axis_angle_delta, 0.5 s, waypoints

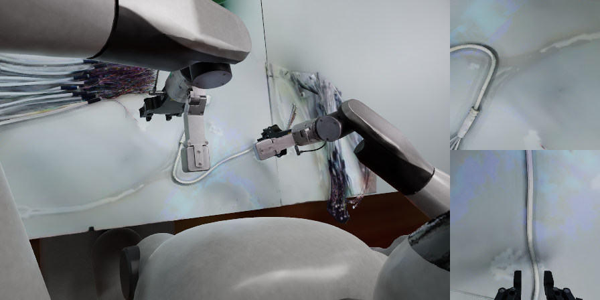R 266 -328 47, 0 3 -100, 95 31 0, 25. L 317 1 101, -11 -3 -99, -8 100 -2, 38. Camera 149 200 701, 13 -51 -85, -7 -86 51

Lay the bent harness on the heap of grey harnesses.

right position: -2.2 5.6 -0.7; rotation: -0.01 0.25 0.97 1.7; gripper: 2.6
left position: 1.5 6.1 2.0; rotation: -0.05 0.03 1.00 6.7; gripper: 3.8
